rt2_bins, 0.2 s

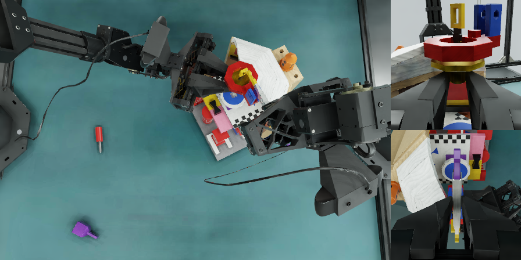R -24 -122 275, 23 11 -97, -45 90 0, 8. L 64 -71 184, -31 -91 26, -95 32 -2, 13. Camera -158 14 784, 21 -3 -98, 0 -100 3

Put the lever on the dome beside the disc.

0 128 127 126 128 128 128 255 128 128 128 128 128 128 255
